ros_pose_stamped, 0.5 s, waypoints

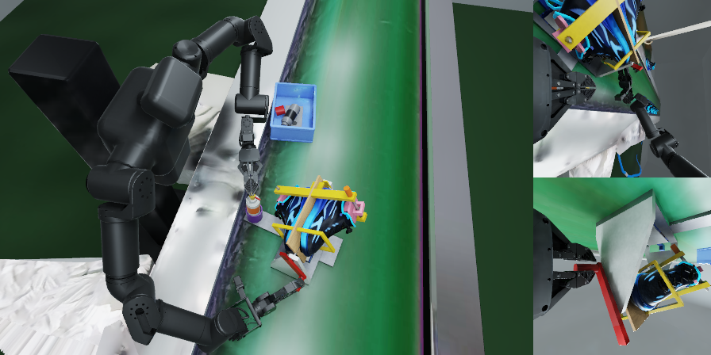R 483 -241 94, 73 69 0, 0 0 100, 20. L 252 8 183, 27 -88 -40, -95 -30 0, 4. Camera 441 -513 1197, -13 50 -86, 97 24 -1
right_pose: {position: {x: 0.4831, y: -0.2410, z: 0.0941}, orientation: {x: 0.279, y: 0.648, z: 0.650, w: 0.281}}
right_gripper: {position: 0.0201}
left_pose: {position: {x: 0.2523, y: 0.0076, z: 0.1827}, orientation: {x: 0.673, y: -0.496, z: 0.443, w: 0.324}}
left_gripper: {position: 0.0036}

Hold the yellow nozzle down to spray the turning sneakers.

right_pose: {position: {x: 0.4540, y: -0.2381, z: 0.0744}, orientation: {x: 0.285, y: 0.657, z: 0.641, w: 0.275}}
right_gripper: {position: 0.0000}
left_pose: {position: {x: 0.2520, y: 0.0133, z: 0.1710}, orientation: {x: 0.683, y: -0.496, z: 0.434, w: 0.316}}
left_gripper: {position: 0.0030}
